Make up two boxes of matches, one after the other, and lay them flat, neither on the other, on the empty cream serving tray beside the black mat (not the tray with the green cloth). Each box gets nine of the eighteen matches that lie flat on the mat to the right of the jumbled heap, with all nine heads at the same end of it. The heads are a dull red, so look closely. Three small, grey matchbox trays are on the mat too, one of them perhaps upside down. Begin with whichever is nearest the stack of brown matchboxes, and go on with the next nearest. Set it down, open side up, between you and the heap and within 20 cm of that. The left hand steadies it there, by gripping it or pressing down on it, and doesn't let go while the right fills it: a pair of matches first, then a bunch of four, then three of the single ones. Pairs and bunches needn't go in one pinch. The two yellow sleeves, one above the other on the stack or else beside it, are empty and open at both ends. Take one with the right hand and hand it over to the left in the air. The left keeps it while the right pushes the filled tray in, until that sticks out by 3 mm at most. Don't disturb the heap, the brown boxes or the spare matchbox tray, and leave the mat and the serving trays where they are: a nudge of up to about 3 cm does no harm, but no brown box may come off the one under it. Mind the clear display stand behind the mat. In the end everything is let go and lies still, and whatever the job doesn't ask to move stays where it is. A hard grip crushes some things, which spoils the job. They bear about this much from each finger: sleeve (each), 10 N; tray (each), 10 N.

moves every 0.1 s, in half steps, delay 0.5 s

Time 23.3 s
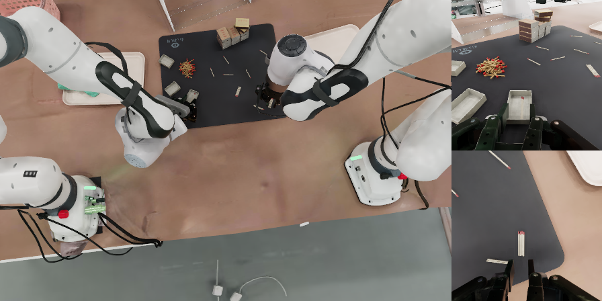C575 R543751361500600500597500474024e608598324 L468757370536550579591500458032e381624343

R498506502
R500504502
R500504502502500500477
R500502502502500500477
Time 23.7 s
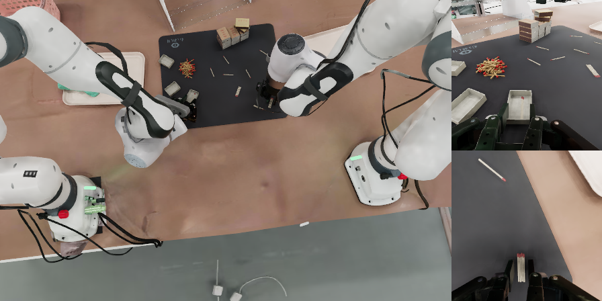C575 R544759367500600500596500472024e602601330 L468757370536550579591500458032e381624343

R500502502500500500481
R500502500500500500491
R500484500500500500494
R500464500500500500495
